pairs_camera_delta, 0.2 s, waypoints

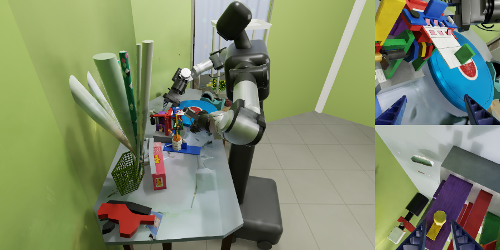R -143 -84 1445, -47 86 -18, 85 50 16, 30. L 32 -25 1257, -41 -11 90, 53 -84 14, 69. Camera 886, 0 -82 -57

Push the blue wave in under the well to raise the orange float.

R: position x=+8 y=-10 z=+2 rotation rx=-0.1 ry=+0.6 rz=-0.2 grip=+1 | L: position x=+0 y=-1 z=+0 grip=+1
